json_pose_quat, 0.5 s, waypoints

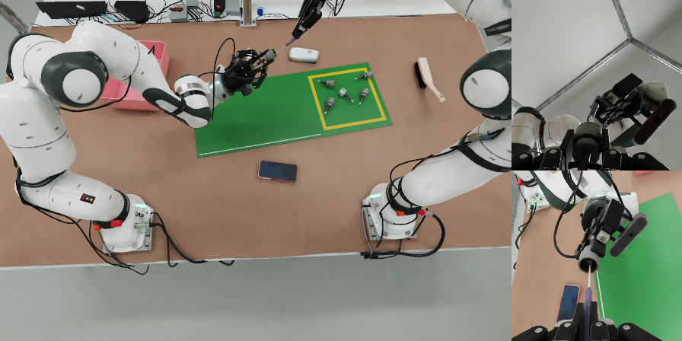R 450 -132 432, -35 48 -80, 92 0 -40, 10. L 424 -46 366, 14 -82 56, 80 43 43, 30. Camera -174 26 1018, 31 -2 -95, -4 -100 1
{"right": {"position": [0.450, -0.132, 0.432], "rotation": [0.313, -0.705, -0.635, -0.031], "gripper": 0.010}, "left": {"position": [0.424, -0.046, 0.366], "rotation": [0.803, 0.387, 0.263, -0.370], "gripper": 0.030}}

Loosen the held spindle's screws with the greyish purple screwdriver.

{"right": {"position": [0.449, -0.130, 0.426], "rotation": [0.313, -0.706, -0.635, -0.032], "gripper": 0.000}, "left": {"rotation": [0.803, 0.387, 0.264, -0.370], "gripper": 0.000}}
